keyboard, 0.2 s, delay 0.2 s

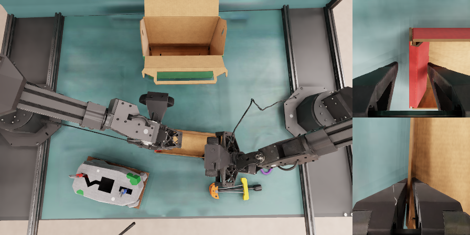R 112 658 -1, -53 85 2, 6 1 100, 2. L -46 657 54, 1 100 0, 100 -1 -9, 30. Camera 681, 2 98 19, 100 -2 0

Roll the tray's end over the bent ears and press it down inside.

R> w1 x2 L> x12
